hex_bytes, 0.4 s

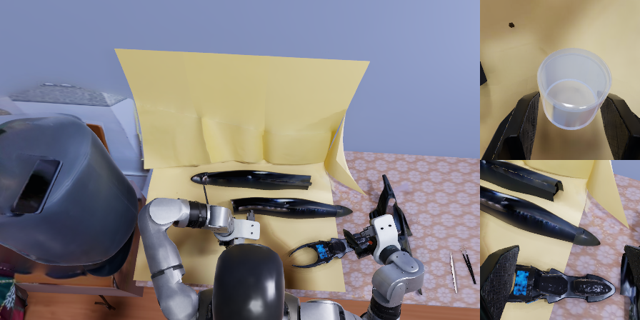R 313 871 234, -28 60 75, 94 2 33, 82. L -14 1008 235, 14 99 -2, -6 -1 -100, 45. Camera 1053, 1 90 44, 100 -1 0

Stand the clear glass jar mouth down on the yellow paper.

80080080080080080000095F81F853813BAB7E59C2
